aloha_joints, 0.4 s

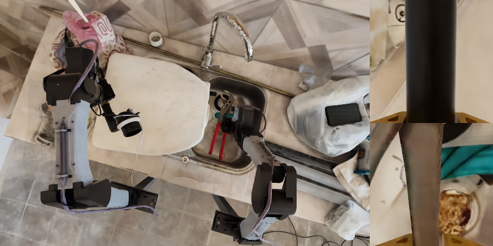R joints 13 129 69 -9 -12 13, 425 -95 -75, 29 29 -91, 7 -96 -29, 14. L joints 20 107 108 -80 -10 -19, 356 391 210, 12 24 -96, 65 -76 -10, 27. Camera 258 67 858, 12 3 -99, 26 -97 0
[0.353, 1.867, 1.893, -1.394, -0.179, -0.325, 0.29, 0.223, 2.257, 1.203, -0.158, -0.213, 0.235, 0.15]

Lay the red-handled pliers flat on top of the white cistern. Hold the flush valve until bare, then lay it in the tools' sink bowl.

[0.353, 1.867, 1.895, -1.394, -0.179, -0.325, 0.00, 0.223, 2.206, 1.222, -0.222, -0.213, 0.230, 0.00]
